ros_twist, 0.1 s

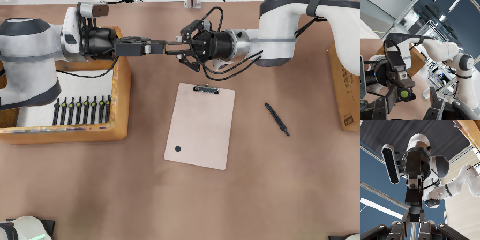R 495 42 353, -36 82 43, -71 5 -70, 20. L 489 66 366, -1 -100 -5, -71 -3 71, 56. Camera 134 -24 853, 33 7 -94, 4 -100 -6

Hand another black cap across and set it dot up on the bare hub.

right_twist: {linear: {x: 0.018, y: 0.007, z: 0.003}, angular: {x: 0.08, y: 0.01, z: -0.01}}
right_gripper: {position: 0.000}
left_twist: {linear: {x: -0.003, y: 0.008, z: -0.003}, angular: {x: 0.00, y: 0.00, z: 0.00}}
left_gripper: {position: 0.056}
